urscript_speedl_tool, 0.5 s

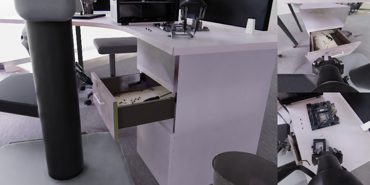R 195 132 951, 2 94 35, 100 0 -6, 33. L -210 369 1032, 70 71 8, 12 0 -99, 20. Camera 150, 0 37 93, 100 -1 0

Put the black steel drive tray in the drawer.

speedl(in_tool([-0.002, 0.000, -0.002, 0.00, 0.01, -0.01]), a=5) # right
rq_move(255) # right
speedl(in_tool([0.000, 0.000, 0.000, 0.00, 0.00, 0.00]), a=5) # left
rq_move(195) # left
